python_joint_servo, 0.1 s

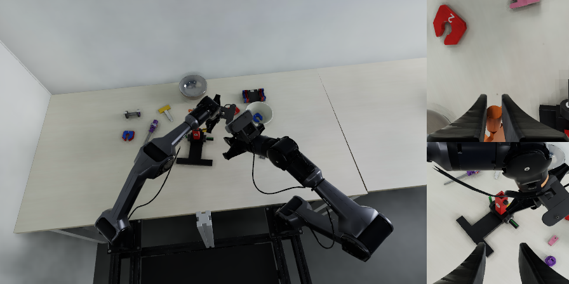R joints 38 54 -48 6 38 -5, 235 -118 295, 59 47 -65, 61 -79 -2, 29. L joints -46 143 -132 13 62 62, 451 -83 100, 40 -12 -91, -85 33 -42, 13. Camera -156 -33 998, 47 -3 -88, -9 -100 -1
right.servo_j([0.655, 0.951, -0.842, 0.103, 0.666, -0.085])
right.gripper.move(0.029)
left.servo_j([-0.808, 2.489, -2.304, 0.220, 1.076, 1.081])
left.gripper.move(0.013)

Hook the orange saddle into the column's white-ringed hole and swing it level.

right.gripper.move(0.030)
left.servo_j([-0.799, 2.275, -1.995, 0.237, 0.886, 1.138])
left.gripper.move(0.000)
